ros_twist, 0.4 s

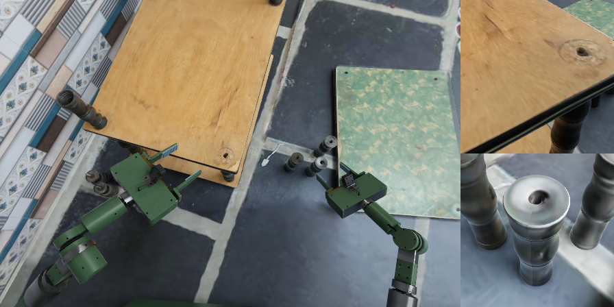R 702 -405 177, 71 40 -58, 49 -87 0, 86. L 660 43 416, 67 -66 -34, -71 -71 -1, 86. Base. Camera 508 -103 1009, 29 5 -96, 5 -100 -4

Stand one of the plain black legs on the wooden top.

right_twist: {linear: {x: 0.034, y: 0.000, z: -0.031}, angular: {x: 0.00, y: 0.01, z: -0.01}}
right_gripper: {position: 0.086}
left_twist: {linear: {x: 0.000, y: 0.000, z: 0.000}, angular: {x: 0.00, y: 0.00, z: 0.00}}
left_gripper: {position: 0.086}
cmd_vel: {linear: {x: 0.000, y: 0.000}, angular: {z: 0.000}}
